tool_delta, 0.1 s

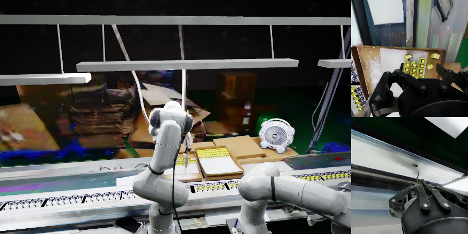R 734 1091 965, -32 80 52, -85 0 -53, 6. L -71 890 1313, 0 100 -1, -13 1 99, 88. Camera 1124, 0 40 92, 100 0 0

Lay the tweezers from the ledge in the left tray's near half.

R500502499499500499499 L500500500500500500500
